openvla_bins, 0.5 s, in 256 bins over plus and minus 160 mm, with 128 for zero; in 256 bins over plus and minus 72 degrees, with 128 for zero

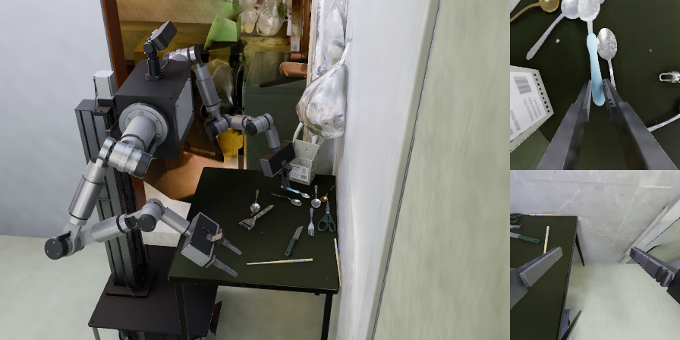R -59 286 1601, 77 58 26, -11 53 -84, 92. L 131 67 2151, 27 85 45, -66 50 -56, 15. Camera 1322, 0 -83 -56

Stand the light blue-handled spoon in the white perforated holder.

128 128 128 128 128 128 255 126 118 117 135 148 128 0
